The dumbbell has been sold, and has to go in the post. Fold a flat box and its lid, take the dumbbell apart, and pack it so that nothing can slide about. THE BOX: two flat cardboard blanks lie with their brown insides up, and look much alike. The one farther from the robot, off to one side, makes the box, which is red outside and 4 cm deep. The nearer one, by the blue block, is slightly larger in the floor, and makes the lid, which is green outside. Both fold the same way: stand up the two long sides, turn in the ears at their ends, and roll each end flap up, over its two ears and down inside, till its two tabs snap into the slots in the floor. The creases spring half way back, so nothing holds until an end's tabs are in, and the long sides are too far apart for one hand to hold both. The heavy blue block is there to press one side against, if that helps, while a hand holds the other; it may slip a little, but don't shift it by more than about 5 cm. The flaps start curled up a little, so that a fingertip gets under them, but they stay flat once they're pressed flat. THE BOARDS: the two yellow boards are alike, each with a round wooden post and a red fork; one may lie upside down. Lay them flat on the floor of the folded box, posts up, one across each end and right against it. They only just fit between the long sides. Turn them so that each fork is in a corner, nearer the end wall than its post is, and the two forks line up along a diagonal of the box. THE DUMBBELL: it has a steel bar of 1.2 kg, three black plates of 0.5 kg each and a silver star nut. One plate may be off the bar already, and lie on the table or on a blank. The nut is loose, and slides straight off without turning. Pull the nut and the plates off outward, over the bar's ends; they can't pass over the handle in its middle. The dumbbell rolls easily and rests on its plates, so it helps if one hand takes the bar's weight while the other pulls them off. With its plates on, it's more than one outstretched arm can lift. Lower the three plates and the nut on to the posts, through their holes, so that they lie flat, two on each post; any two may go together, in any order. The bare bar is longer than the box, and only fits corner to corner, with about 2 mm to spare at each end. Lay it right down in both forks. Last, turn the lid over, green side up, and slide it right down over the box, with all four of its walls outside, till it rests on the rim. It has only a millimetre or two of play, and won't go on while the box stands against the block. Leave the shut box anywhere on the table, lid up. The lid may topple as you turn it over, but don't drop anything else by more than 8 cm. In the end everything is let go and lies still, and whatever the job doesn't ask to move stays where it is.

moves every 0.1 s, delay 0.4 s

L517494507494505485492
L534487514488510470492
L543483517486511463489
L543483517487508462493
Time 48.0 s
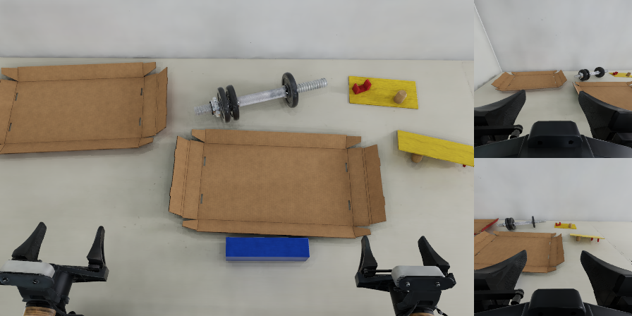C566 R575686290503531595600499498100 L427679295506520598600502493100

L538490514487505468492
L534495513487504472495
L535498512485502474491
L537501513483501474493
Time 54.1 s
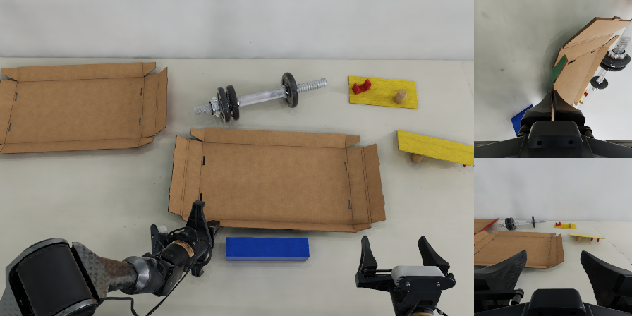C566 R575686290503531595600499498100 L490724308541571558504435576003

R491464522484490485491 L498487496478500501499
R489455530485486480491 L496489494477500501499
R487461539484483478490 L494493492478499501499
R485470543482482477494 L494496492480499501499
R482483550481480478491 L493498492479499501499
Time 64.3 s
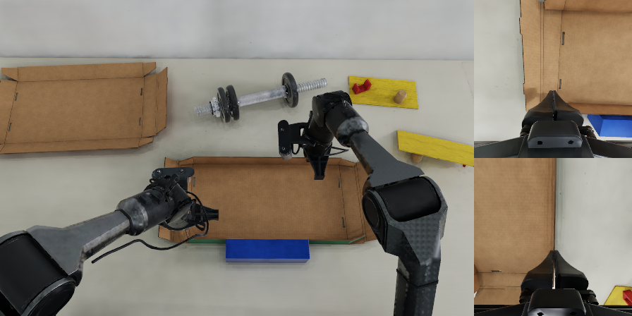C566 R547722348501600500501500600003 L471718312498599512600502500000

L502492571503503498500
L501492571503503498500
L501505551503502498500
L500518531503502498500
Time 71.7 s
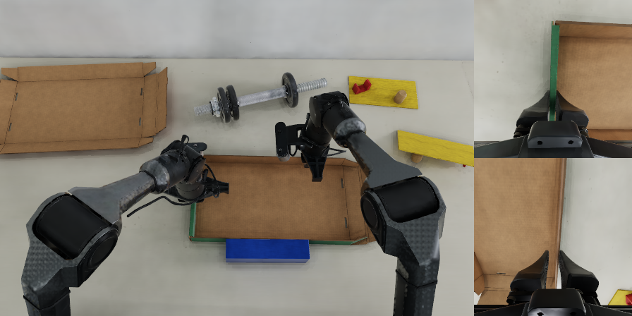C566 R545721346500600498500502600019 L477727325500600504600500497008

R514468506502519501500
R524472508504536501494
R530481508504548502494
R535493508504555503492
R537500507504558504495
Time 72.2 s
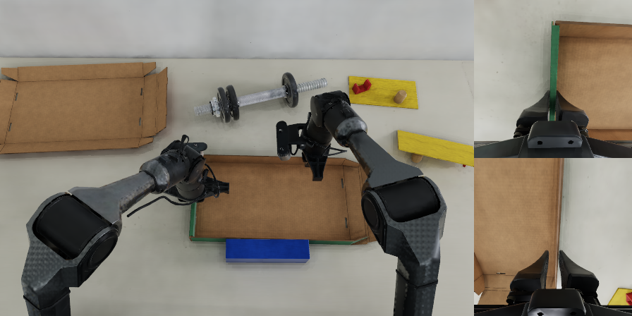C566 R547720347500600499505501600020 L477727325500600504600500497008

R536502509505559505500
R535501510507559505500
R534500511507558506500
R535500511507558506500
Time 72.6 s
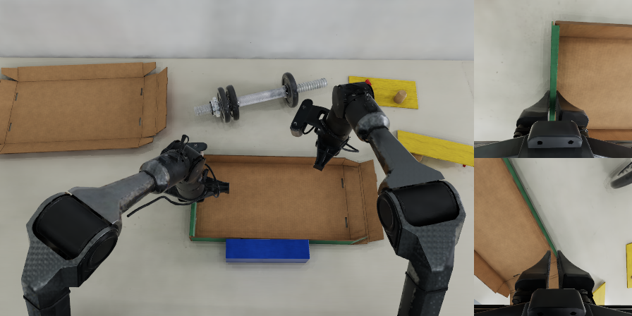C566 R556715349500600502553498585011 L477727325501600504600500498008

R525506509506544505490
R515511506505530504490
R503518501503514502500
R496524497502506501500
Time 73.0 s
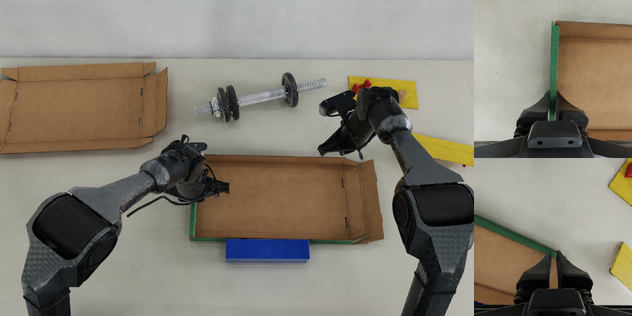C566 R568716352500600508594497534010 L477727325501600504600499498008

R495520485
R495515475
R491507473
R485500476
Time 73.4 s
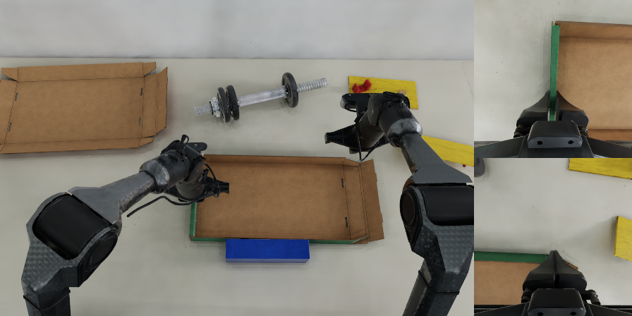C566 R573719353501599512600499500000 L477727325501600504600499498008

R492484475
R503470473
R506474461
R505486447
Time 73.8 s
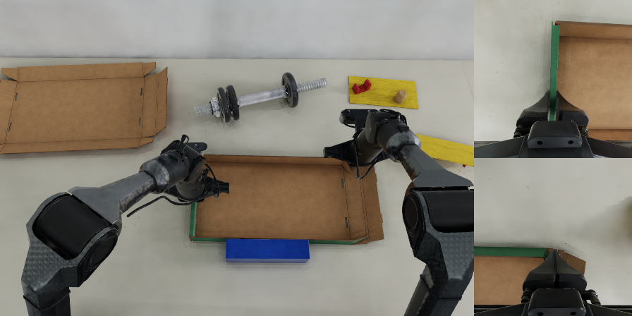C566 R572724345501599511600499498000 L477727325501600504600499498008

R503498435
R502502435
R501500439501499499500
R501500440
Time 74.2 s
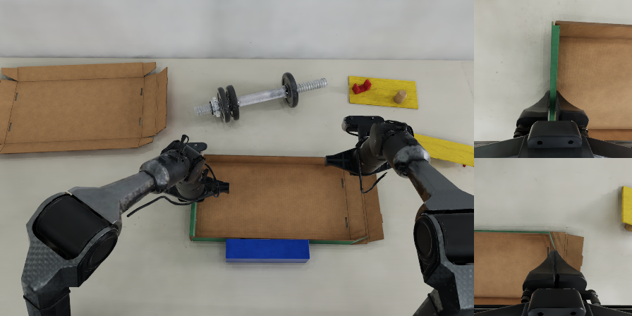C566 R571717335501599514600500498000 L477727325501600504600499498008

R501500440
R500501440
R500514459
R500527478
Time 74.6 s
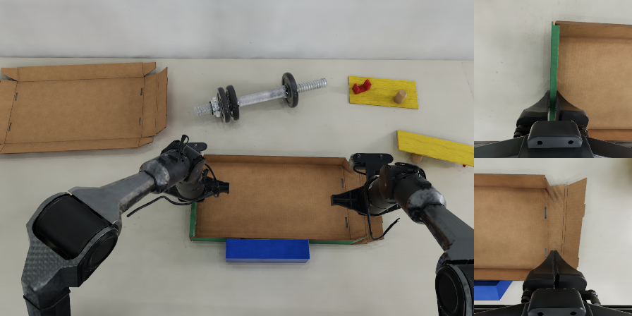C566 R572717312501599511600499498000 L477727325501600504600499498008

R499523505
R498514523
R493506527
R488502528
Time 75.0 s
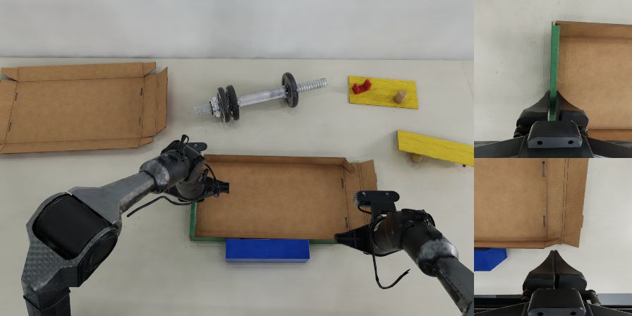C566 R572719294501599511600499498000 L477727325501600504600499498008

R496484521501499501500
R505468514
R515469513500498508514
R521477515500499516507
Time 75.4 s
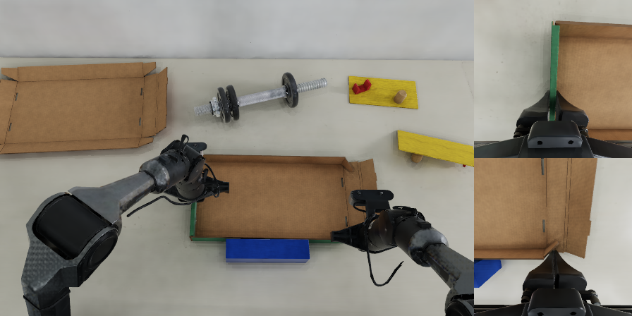C566 R571723299501599512600499498000 L477727325501600504600499498008

R526490523502499524506
R527497529503498529500
R529502532503497532509
R530503533503497535507
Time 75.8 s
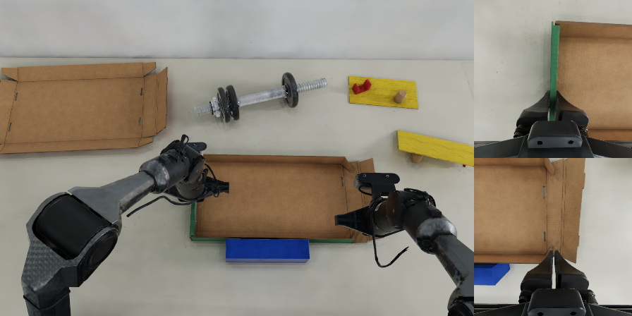C566 R574716305497599513600504497006 L477727326501600504600499498008

R526511529504498532507
R521519525504498529505
R501523514502498520500
R484523507501498512500
